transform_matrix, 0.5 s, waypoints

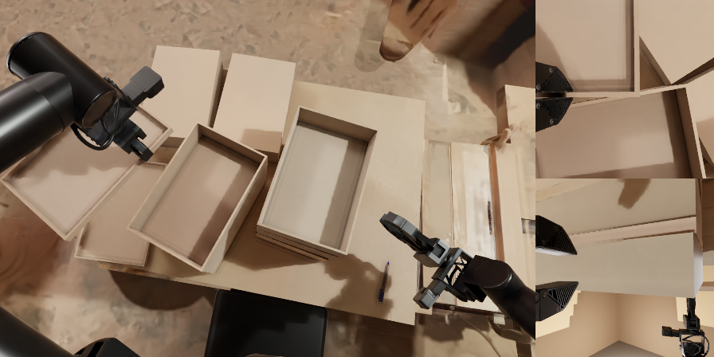R 415 -237 247, 51 86 0, 0 0 100, 31. L 442 396 354, 0 0 -100, -46 -89 0, 6. Camera 215 49 1096, 28 5 -96, 18 -98 0
right matrix: -0.862 -0.002 0.507 0.415 0.507 -0.003 0.862 -0.237 0.000 1.000 0.004 0.247; gripper: 0.031
left matrix: 0.887 -0.462 -0.002 0.442 -0.462 -0.887 0.004 0.396 -0.004 -0.002 -1.000 0.354; gripper: 0.006

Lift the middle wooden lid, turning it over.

right matrix: -0.863 -0.003 0.506 0.415 0.506 -0.003 0.863 -0.237 -0.001 1.000 0.004 0.247
left matrix: 0.509 -0.860 0.019 0.464 -0.860 -0.509 -0.026 0.225 0.032 -0.003 -0.999 0.443; gripper: 0.000
